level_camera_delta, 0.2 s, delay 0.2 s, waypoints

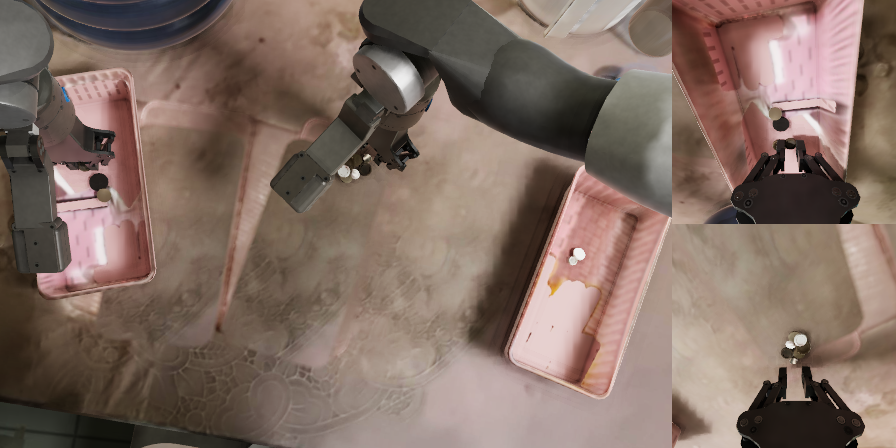R 103 823 249, 0 100 0, -71 0 70, 18. L -208 815 226, 1 100 1, -100 1 -2, 13. Camera 847, 7 98 19, 100 -8 0

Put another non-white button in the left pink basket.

R500514498499500500499 L500506498499500500519
